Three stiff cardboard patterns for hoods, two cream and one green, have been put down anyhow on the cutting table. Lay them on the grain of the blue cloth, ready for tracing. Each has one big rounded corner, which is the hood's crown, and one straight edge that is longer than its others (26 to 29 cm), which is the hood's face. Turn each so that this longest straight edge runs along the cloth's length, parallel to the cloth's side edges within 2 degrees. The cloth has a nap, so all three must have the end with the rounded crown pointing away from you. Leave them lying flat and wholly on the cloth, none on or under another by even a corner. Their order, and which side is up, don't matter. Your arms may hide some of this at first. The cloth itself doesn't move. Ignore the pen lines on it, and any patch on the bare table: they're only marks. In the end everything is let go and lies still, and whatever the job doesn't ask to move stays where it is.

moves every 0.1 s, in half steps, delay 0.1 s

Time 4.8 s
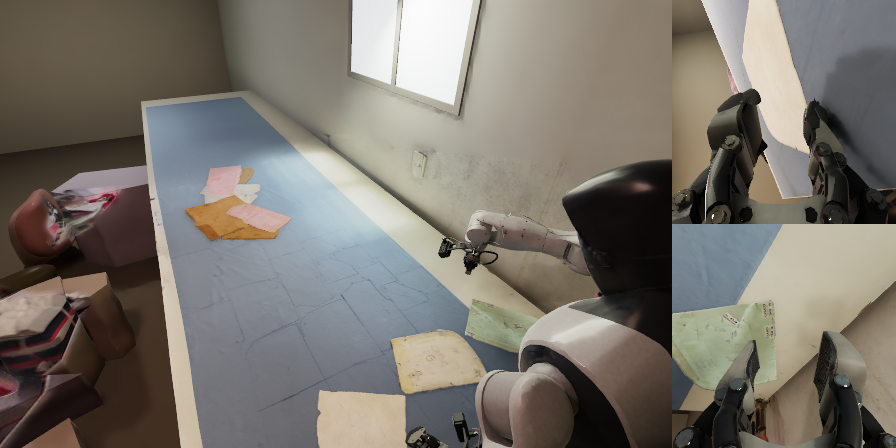C533 R629728512511597523541474587051e686659454 L550759368438545564532589468034e552684276

L500504500
L500508500
L501510502
L501508502
L499508503
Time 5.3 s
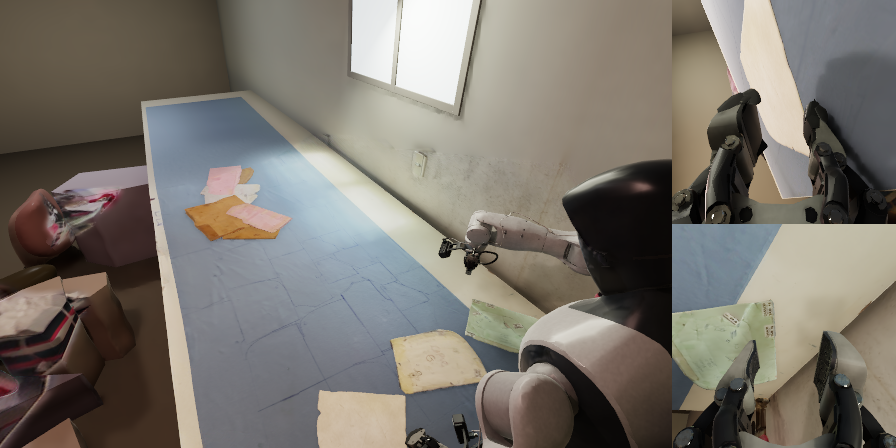C533 R629728512511597523541474587051e686659454 L550761367438545564531589467034e552685276

L499508503
L501508502
L501508502
L500506500
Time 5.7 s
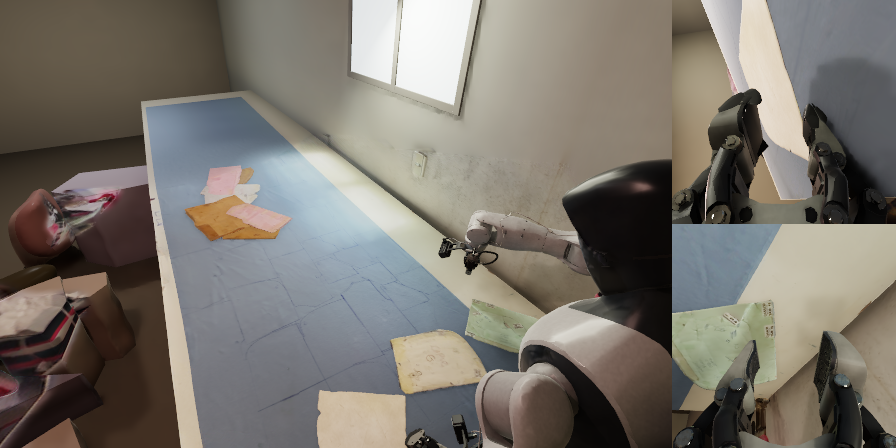C533 R629728512511597523541474587051e687659454 L549762368438545565531589468033e552686276

L501506497
L501506497
L501506497
L501506497
L501506497
L501506497
L501506497
L501506497
L501506497
L501506497
L501506497
L501506497
L495504499
L488500500
L481500500
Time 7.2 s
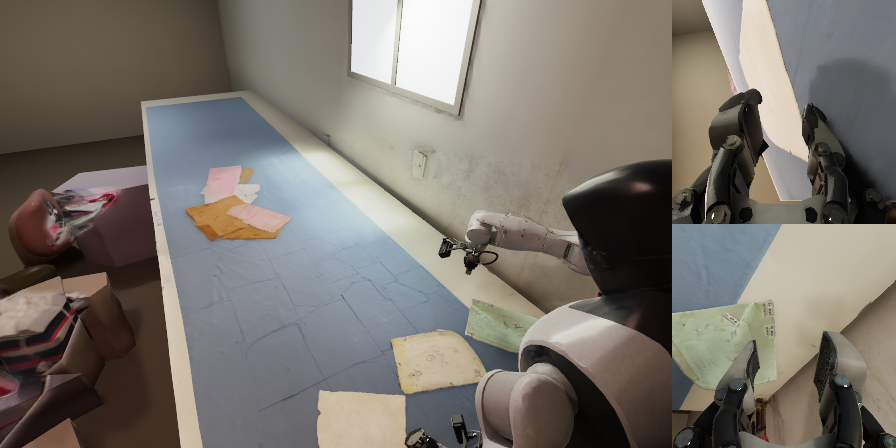C533 R629728512511597523541474587051e687659454 L549762368438545565532589468032e552686276

L477500500
L474500499
L472500500498496501500
L472500500
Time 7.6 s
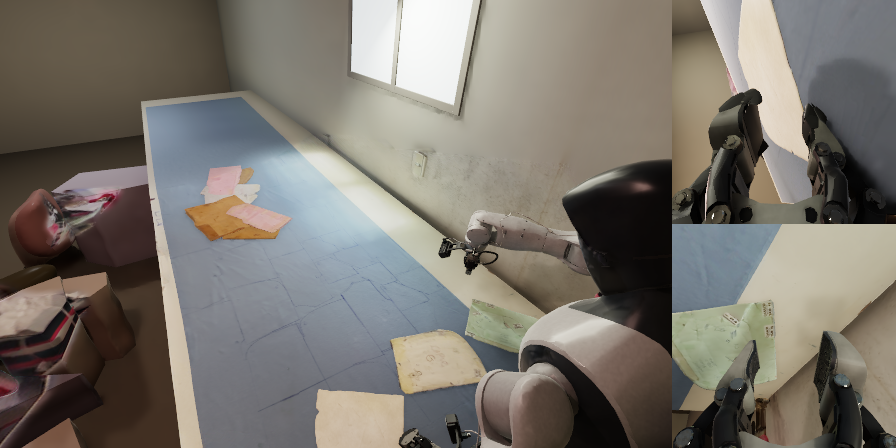C533 R629728512511597523541474587051e687659454 L545762368438545564532589468032e549684277

L472500500
L470500501500498500500
L472500503
L473500502500496500500
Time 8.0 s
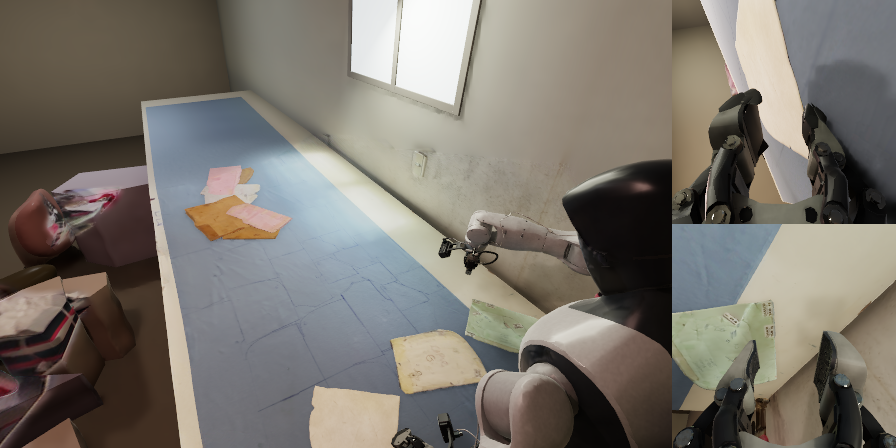C533 R629728512511597523541474587051e687659454 L539762368437546563532589468032e547683277

L472500503
L472500503
L472500503500498500500
L472500503
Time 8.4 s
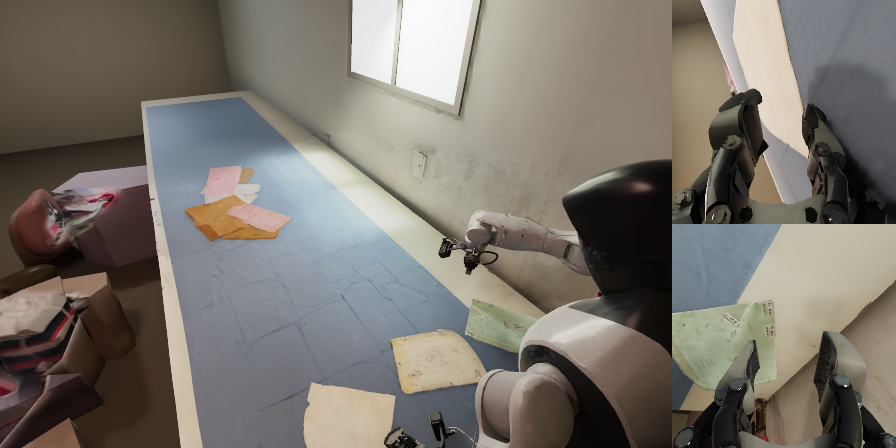C533 R629728512511597523541474587051e687659454 L534762368436546562533589469032e544682278

L472500503501496502500
L472500503
L472500503
L470500504498498501500
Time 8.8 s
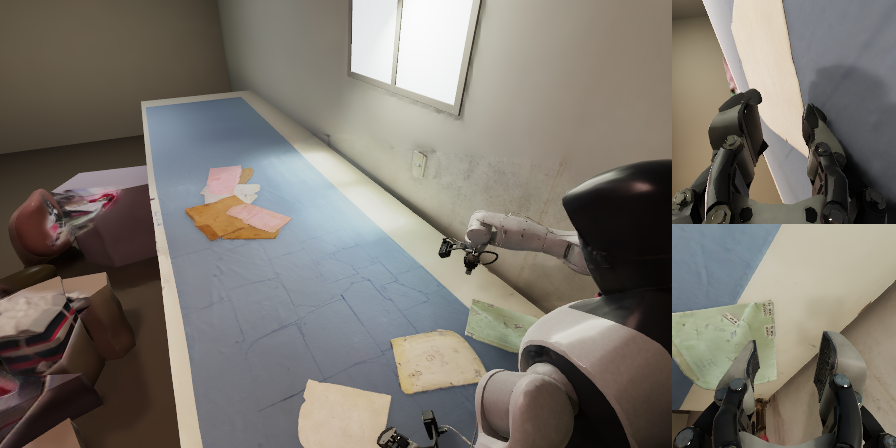C533 R629728513511597523541474587051e687659454 L529762369435545561534589470032e542681279

L470500504498496501500
L473500505
L473500505500498500500
L471500506
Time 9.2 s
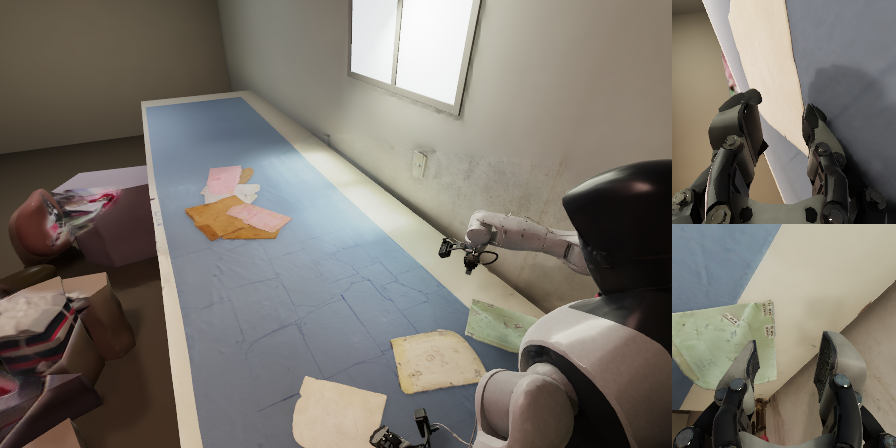C533 R629728513511597523541474587051e687659454 L524762369433546559534589470032e540680280

L471500506500496500500
L471500506
L471500506
L471500506499498503500
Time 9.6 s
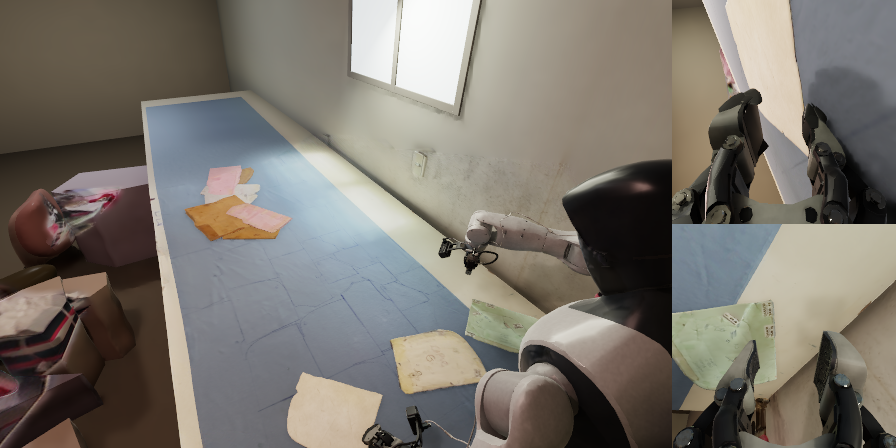C533 R629728513511597523541474587051e687659454 L519762370433546558535589471032e538679281

L473500505
L473500505500496500500
L471500506
L474500506
